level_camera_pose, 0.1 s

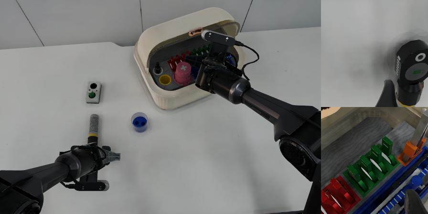R 166 704 498, 22 70 68, 95 1 -32, 23. L -213 831 239, -20 93 30, -98 -20 -4, 59. Camera 896, 0 90 44, 100 0 0
R542676374522570568595501468023 L447708310480593530402480496059

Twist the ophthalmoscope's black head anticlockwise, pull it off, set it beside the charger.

L446711310479593530402479496059
